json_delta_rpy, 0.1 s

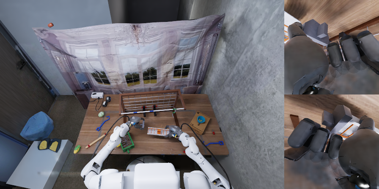R 432 -154 131, -7 34 -94, -98 14 12, 61, tips -58 -134 232, -57 -213 233, -17 -147 130, 6 -146 128, 25 -145 122. L 509 66 147, -3 -28 -96, 100 -7 -1, 74, tips -89 125 219, -92 216 217, -37 148 124, -17 150 124, 3 154 118. Camera -89 39 1346, 63 2 -77, 0 -100 -3

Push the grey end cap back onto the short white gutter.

{"right": {"grip": 0.20}, "left": {"position": {"x": -1.4, "y": -2.9, "z": 0.2}, "rotation": {"roll": 0.2, "pitch": 0.1, "yaw": -0.5}, "grip": 0.33}}
